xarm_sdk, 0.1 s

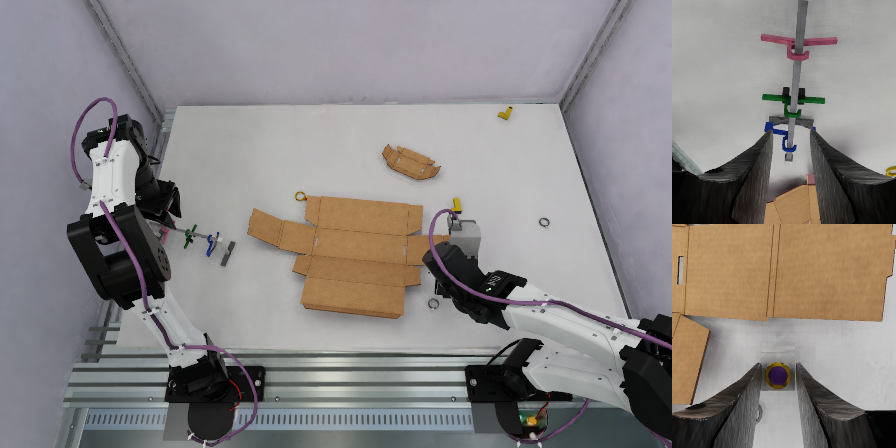R 216 -187 48, 71 -3 -70, -4 -100 1, 25. L 325 416 122, -2 14 -99, 98 -21 -5, 28. Camera -167 21 946, 50 4 -87, 0 -100 -4
right.set_servo_cartesian([215.6, -186.9, 48.1, 179.5, -45.6, -1.6])
right.set_gripper_position(251)
left.set_servo_cartesian([325.0, 416.4, 121.9, -177.0, -7.7, 77.6])
left.set_gripper_position(274)

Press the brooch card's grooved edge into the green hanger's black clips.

right.set_servo_cartesian([215.5, -186.9, 48.1, 179.4, -45.5, -1.6])
right.set_gripper_position(0)
left.set_servo_cartesian([322.9, 400.1, 126.2, -179.8, -0.5, 73.9])
left.set_gripper_position(283)
